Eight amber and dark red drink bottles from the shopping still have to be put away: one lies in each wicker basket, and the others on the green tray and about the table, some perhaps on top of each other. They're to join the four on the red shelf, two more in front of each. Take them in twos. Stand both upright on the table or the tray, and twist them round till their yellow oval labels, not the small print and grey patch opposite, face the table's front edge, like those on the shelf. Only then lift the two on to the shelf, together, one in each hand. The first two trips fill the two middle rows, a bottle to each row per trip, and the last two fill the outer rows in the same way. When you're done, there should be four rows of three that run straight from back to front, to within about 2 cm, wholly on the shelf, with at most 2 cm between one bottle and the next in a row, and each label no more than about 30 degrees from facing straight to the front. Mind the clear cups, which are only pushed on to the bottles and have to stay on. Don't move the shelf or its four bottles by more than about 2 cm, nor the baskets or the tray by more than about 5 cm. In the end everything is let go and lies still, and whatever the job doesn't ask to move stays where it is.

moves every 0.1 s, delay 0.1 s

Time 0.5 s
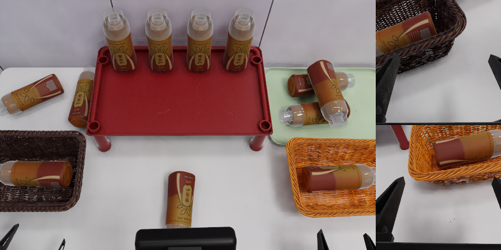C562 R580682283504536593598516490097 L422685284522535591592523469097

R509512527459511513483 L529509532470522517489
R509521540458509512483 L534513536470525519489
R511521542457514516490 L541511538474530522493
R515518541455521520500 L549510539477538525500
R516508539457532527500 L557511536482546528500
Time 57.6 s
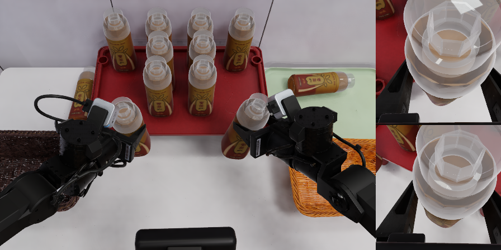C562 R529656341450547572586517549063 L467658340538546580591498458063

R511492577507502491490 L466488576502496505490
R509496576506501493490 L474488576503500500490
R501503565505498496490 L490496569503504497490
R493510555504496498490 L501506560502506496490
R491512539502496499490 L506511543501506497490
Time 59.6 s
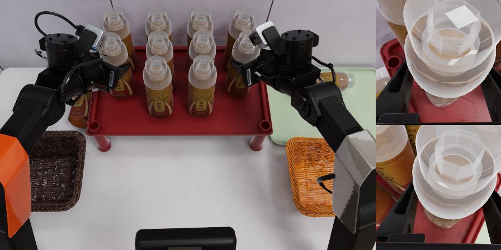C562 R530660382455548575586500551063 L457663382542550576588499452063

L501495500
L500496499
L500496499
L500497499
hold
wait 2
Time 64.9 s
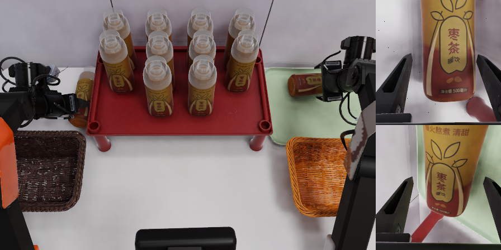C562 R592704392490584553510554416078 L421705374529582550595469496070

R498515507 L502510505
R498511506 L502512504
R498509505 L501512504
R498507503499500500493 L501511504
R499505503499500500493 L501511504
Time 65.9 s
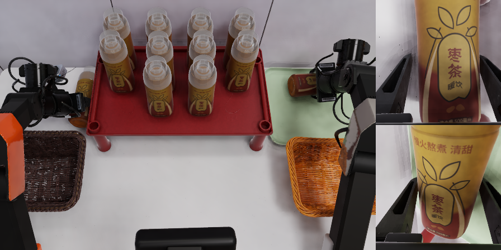C562 R591710396490585552509553416065 L424711378529581551595469496070

R499501501500500501486 L499507501499500500480
R499501500500499500486 L497506500499499500485
L498506500499499500485
L497506501499499501486
L497505500
L498503500
L498503500
L498503500
L498503500
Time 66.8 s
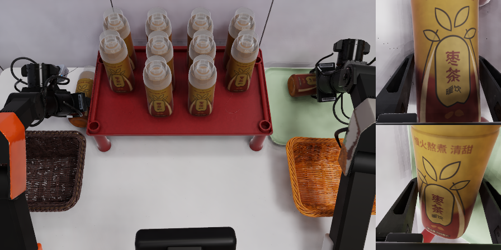C562 R591710396490585552509553416065 L424711379529581551595469495065

L498503500
L498503500
L498503499
L498503499
L498503499
L498503499
L498503499
R496492495500497494490 L487496499501500504490
R492483490500494487490 L476489499503501507490
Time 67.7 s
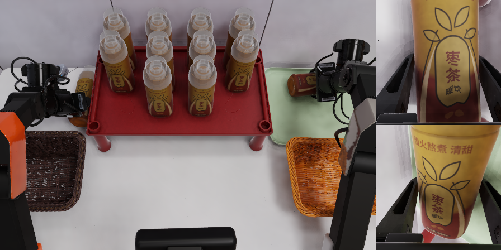C562 R591710396490584553510554416065 L424711379529581551595469495065

R484469478501487474490 L464464498508503512490
R480456469502482466490 L460441496512505515490
R476447462502479462490 L472417490517509515490
R476441462504478460490 L487391492525513514490
R477435462508478460490 L502392475522519514490
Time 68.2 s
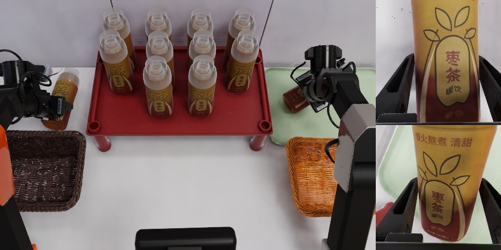C562 R584703382520584550558530425065 L409702374514585551598494483065

R477434460509479461490 L511405457516522515490
R478435455509480462490 L527434442508530513490
R479437453509482463490 L540452439505538511490
R480440448510484464490 L557463447508546508490
R480443444510485466490 L564469457511550505490
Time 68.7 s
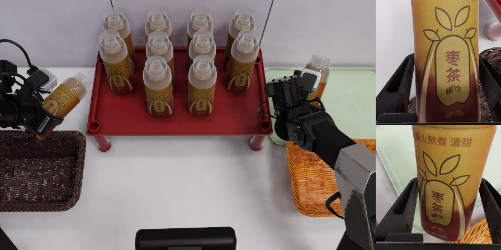C562 R573683362548556567587477456065 L418680351521586546575517436065

R473457441511484473490 L571475465511548499490
R466468441513482480490 L574482466508544496490
R454488452514480495490 L566497461502543497490
R446503464515480508490 L557512453496542500490
R443518479512481516490 L545529456492540502490
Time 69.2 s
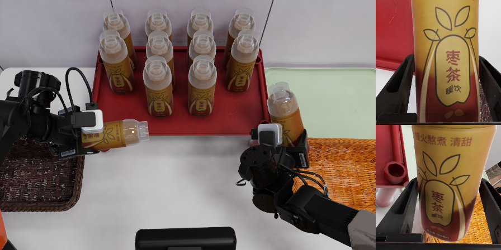C562 R554674337537527589585451480065 L448680334546586521506520402065

R443528489509482520490 L539540461490539503490
R445533495505484521490 L534546465489538502490
R447536496503485520490 L532548466489538501490
R453533497501487517490 L528541470490532499490
R459531498500489515490 L525534472491527498490
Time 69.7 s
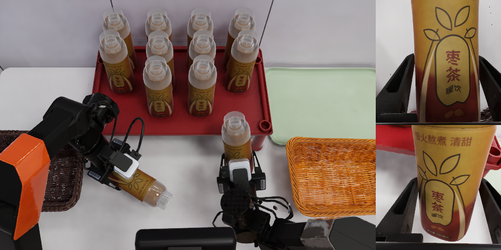C562 R526689330498525597599484506065 L463703317538589476442503418065

R470524500500492511490 L519521478493519496490
R477517501500494509490 L516512483495514496490
R489507502501498506490 L510502491498507497524
R496498502502501504490 L507498494499503498524
R499492503502502503490 L505496497500501497517
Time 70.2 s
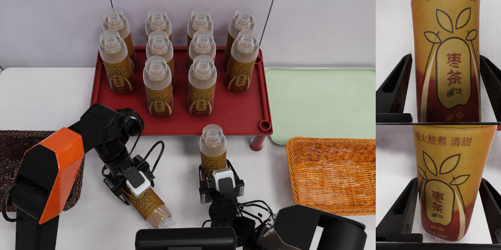C562 R515700329482527595598497519065 L469712311532586460424499435078

R500490503502502503490 L504494498501500497500
R500490503502501503490 L504493498
R500490503502501504490 L505493499501500497500
R500490502502501503490 L504495500
R499492502502501503490 L502497500
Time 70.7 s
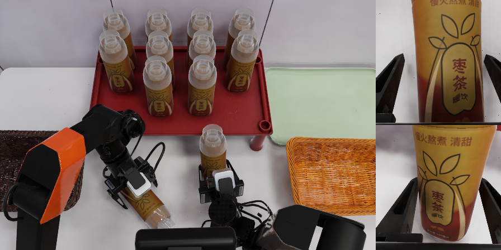C562 R514700329482526595598498519065 L469712310532585459423498436087

R500495501 L501498499
L502495499506502505500
L502491498512504510500
L504484495521505515500
L505479493526505517500
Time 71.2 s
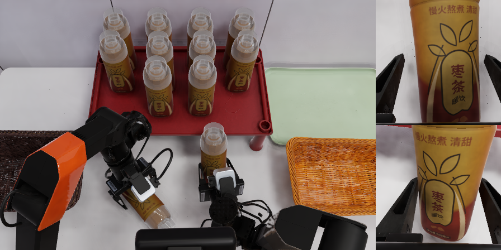C562 R514698329483525595598500518065 L469711309521592468422496437087

L506476491529503516500
L505477491530500515500
L505478492529499510500
L504481491526498507500
L502485493521498504500
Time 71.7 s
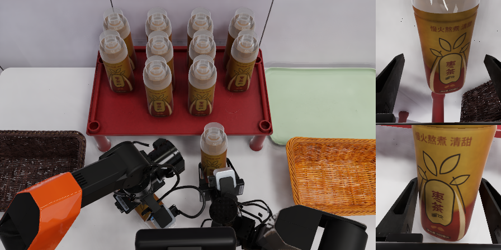C562 R514698329483525595598500518065 L470701308491598516424504436087

L502488494516499502500
L501493496508500501500
L501497498
L499500500
hold
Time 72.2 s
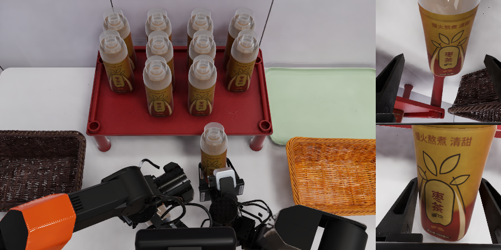C562 R514698329483525595598500518065 L471698306488593534424513436087

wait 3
R500505501 L498512503
R499510502 L497524506500499501500
R499513502 L495533508
R499513500 L494537510500498502500
R500509500499500498509 L494532508
R500505500 L495524506500498501500
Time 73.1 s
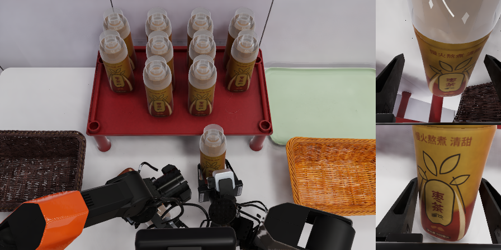C562 R514701330483524596598501518065 L470709309488593535425514435087

R501505496 L497513504500499500462
R501505493 L498505502500499501462
R502507491 L499500501500499500476
R501507490 L499499501500500500486
R501508490 L499492505504492494486
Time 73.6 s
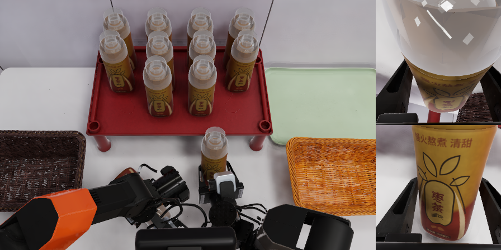C562 R515701328484523596599501516066 L469713310487593535425514435065

R501509490499498498500 L499485509508485488486
R501509493499498498523 L497476516516474480490
R501508496498499497523 L493469523523466474490
R501510498497499495513 L497465526528464468490
R501511498497499495500 L499467524528464465490
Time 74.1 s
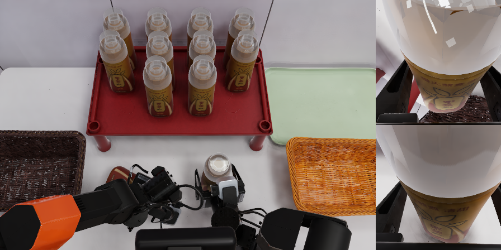C562 R515700326483521596599504517087 L467708316492585552465546419064

R500510498498499495500 L503468521526467462490
R500510498498499495500 L507468518525470459490
R500508498498499497500 L507467515523471456490
R500506499 L506467513521472454490
R500503499 L504472510519473451490
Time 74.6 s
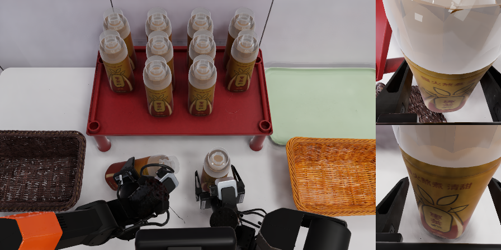C562 R515702326483523596599502517088 L468697325499558581550570450064

R500502499 L503476508517474449490
L500493504512479455490
L499507501508482460490
L498514500504487471490
L499511500503490478490
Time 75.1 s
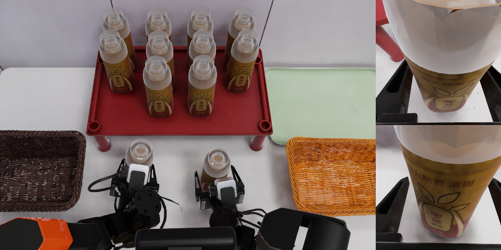C562 R515702325483524596599501517088 L468695327500538592598517493064

L501501501503494487490
L502495502503498495490
L502492502503499497490
L502492502502499497490
L502492502502499497490
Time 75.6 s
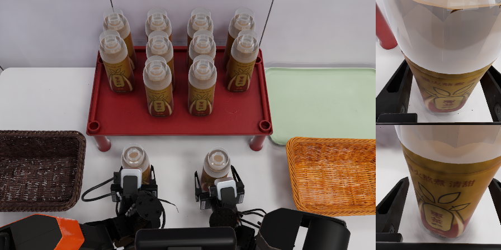C562 R515702325483524596598501517088 L467699326498537593600504500064

L502492502502499497490
L502492502502500497490
L502494501
L501496501
hold
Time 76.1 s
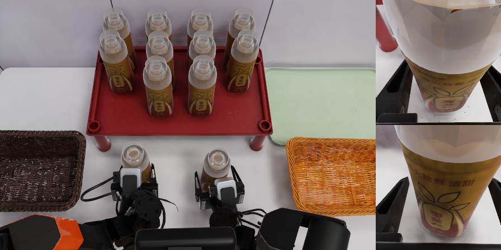C562 R515702325483524596598501517088 L468697327499535594600502500064

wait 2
L500505499
L500510499501500501490
L499513499
L499513498
L499508499499500502524
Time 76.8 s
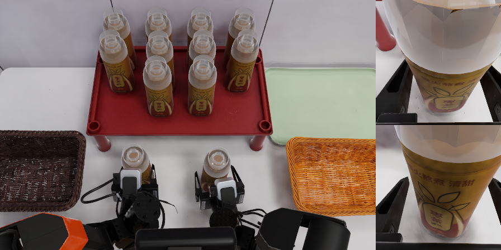C562 R515702325483524596598501517088 L468699327499534594600501500064

L500506499499500501524
L499507498498500502517
L498511497498501504500
L498511497498501505500
L498512497497501505500
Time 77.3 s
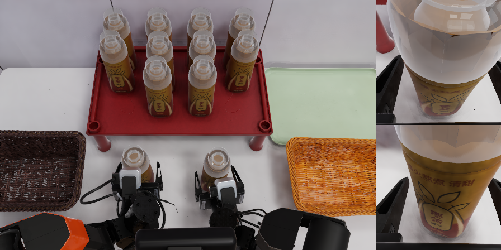C562 R515702325483524596598501517088 L469697328500531595600497501087

L498509498497501504500
L499506499
L500503500
L499493500501500500500
L500483500
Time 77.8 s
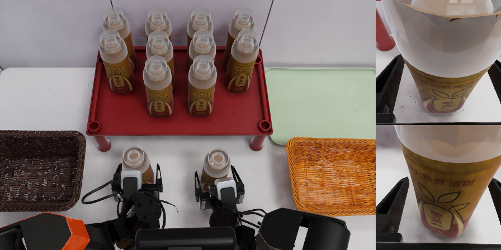C562 R515702325483524596598501517088 L468699327499533594600500501087

L500480500502500499500
L501477500503500498500
L500486500
L500492500
L499497500
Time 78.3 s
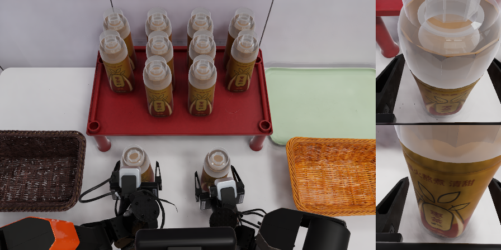C562 R515702325483524596598501517088 L468693327499532595600501500087

L500498500
L500498500
hold
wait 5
R500487501504503500500
R501475503507506500500
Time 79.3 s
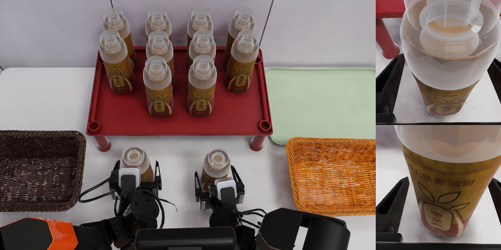C562 R515702325484523596599500517088 L468693327499532595600501500087

R499471503508506502500
R499473503507505503500
R499484501504503502462 L500500500500500500463
R499492501502502502462 L500500500500500500463
R500496500501501501476 L500500500500500500476
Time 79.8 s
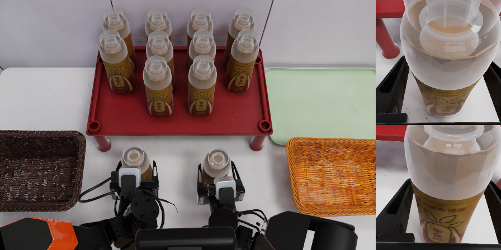C562 R515693326491515598600500510069 L468693327499532595600501500069

R500497501501501500487 L500500500500500500486
R500497501501501501487 L500500500500500500487
R501497501500501501487 L500500500500500500487
R501497501
R500497501
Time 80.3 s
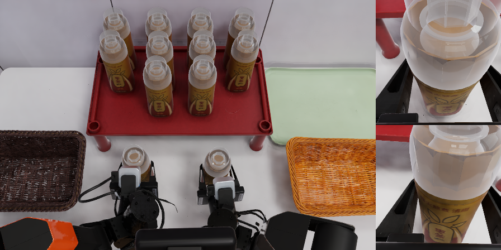C562 R515693326491515598600499510063 L468693327499532595600501500064

R501487503501499503490 L498489502501501497490
R502476506502497505490 L497479503501502495490
R503451508504493509490 L495455507503503491490
R504431508506491513490 L495432511506504486490
R509412507509490516490 L495408511510505480490
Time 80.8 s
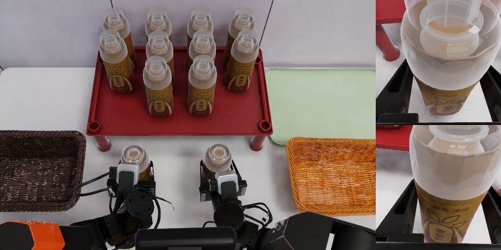C562 R515686328483515597599500517063 L468688327505535594600501494063

R514402507511490517490 L492398508511506479490
R527420528510497510490 L483417526509500485490
R537440549508505503490 L474439546508493492490
R542462560504509501490 L468466562504489499490
R537471560502506504490 L470481567502490501490
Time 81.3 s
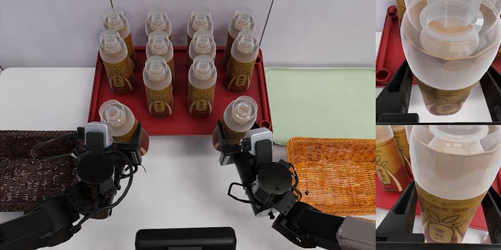C562 R524658342476506597597507524063 L463659339513526596599488489063

R525492553498502501490 L477495561500493504490
R515510545495499496490 L483505553499496507490
R502521532494497493490 L492511537498500507490
R496518523496496493490 L497510527498501505490
R495504512500497497490 L500499515
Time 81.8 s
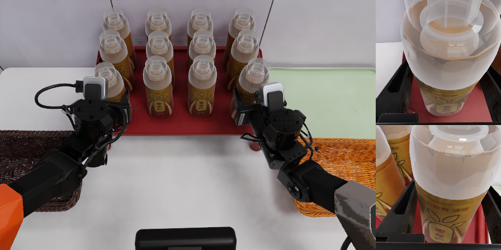C562 R532663363478516596597501522063 L455664361505534594600501494063

R497492505 L499491508503500499490
R499486502504500502490 L498490504503500498490
R499486501504500502490 L498490503503499498490
R499486501504500502490 L498490503503499498490
R500486501504500502490 L499490502503500498490
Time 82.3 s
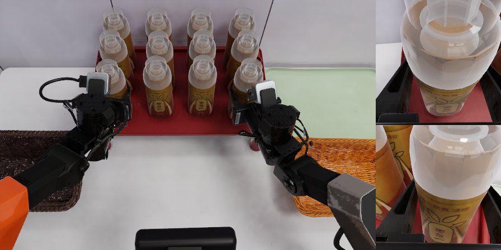C562 R531666365477519595597499524063 L455665364506535593600502493063

R500488500503500502490 L499491502503500498490
R500491499 L499491502503499498490
R500494499 L499492501503499498490
R500497500 L500493500
L500495500
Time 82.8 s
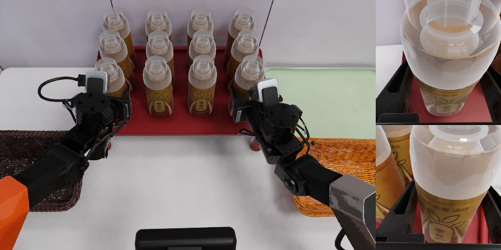C562 R531663365476516596597500524063 L455664364506534594600501493063

L500497499
L500497499
L500497499
hold
hold
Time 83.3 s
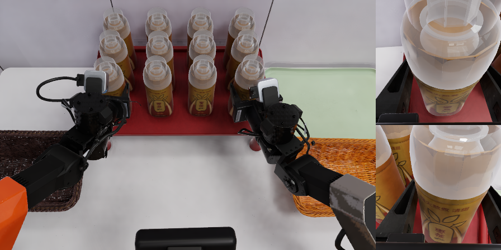C562 R531662365476516596597500524063 L455663364506533594600501494063

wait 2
R500505506501499500490 L500505506
R500511512 L499509512
R501514510 L499513510
R500518505 L499515505
R499512501499500498517 L500511501498500501516
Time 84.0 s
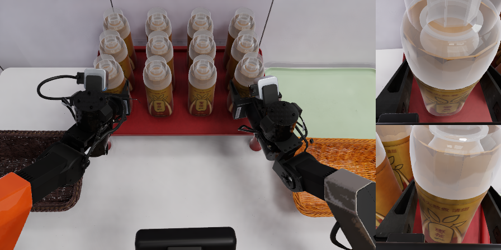C562 R531664368476514596597500525063 L455664367506531595600500494063

R500506501500500499517 L501505501499501500516
R500505500499500499511 L501507500498501501512
R500520499494500497500 L499520499494500503500
R499524500493500496500 L500524500493500504500
R500524500493500496500 L501524500493501504500
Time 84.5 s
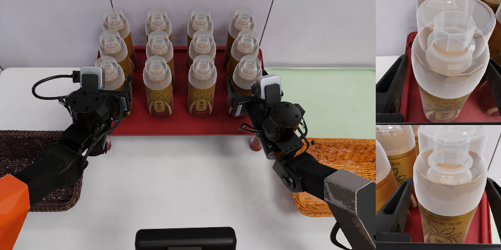C562 R531660368475508597597501525079 L455660367506526596600497494079

R500518500495500497500 L500519500495501503500
R500512500497500498500 L500512500497500502500
R500507500 L500507500
R508503483497500498500 L495495484498500502500
R515500466496500496500 L490485468497499502500
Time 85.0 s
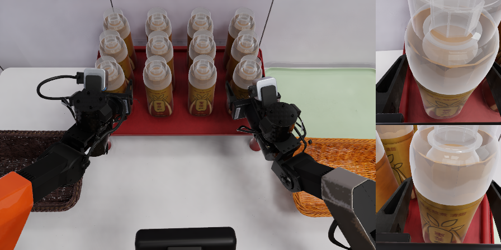C562 R531665368476514596597499525079 L454664367506531595600500494079

R515484449500501499500 L494473448
R511469439504501502500 L501465436503502498500
R506468445505499504500 L502474441505503496500
R506471456505498505500 L498488452505503496500
R505482475503499504500 L498494473503502497500
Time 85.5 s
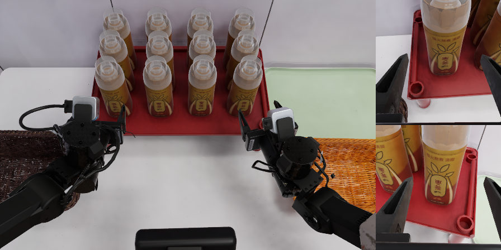C562 R537661346477516596597497524079 L453658344504533594600501495079

R503491489 L500495489
R501496497 L500496497
L500497499
L501498499
hold
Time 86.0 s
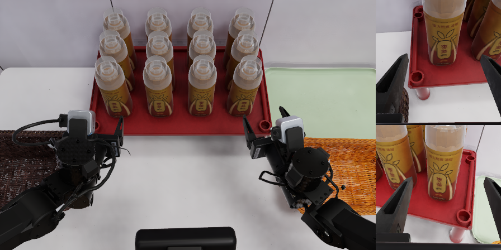C562 R538658342476514596597499524079 L453658340506532594600501494079

hold
hold
hold
hold
hold
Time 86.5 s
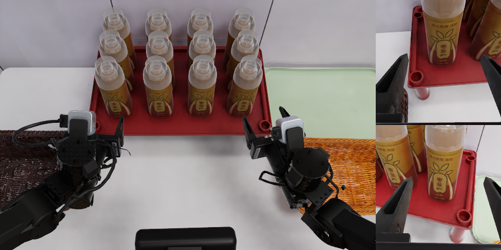C562 R538657342476514596597499524079 L453658340506532595600500493079

hold
hold
hold
hold
hold
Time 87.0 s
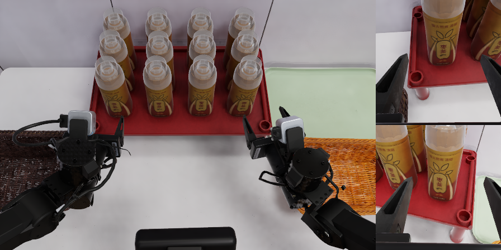C562 R538657342476514596597499524079 L453658340506532595600500493079

hold
hold
hold
hold
hold
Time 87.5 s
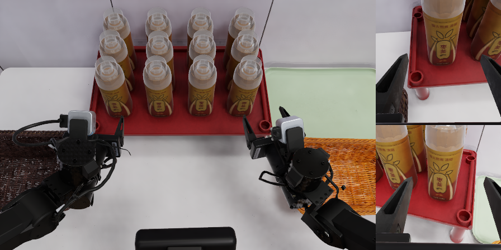C562 R538657342476514596597499524079 L453658340506532595600500493079

done
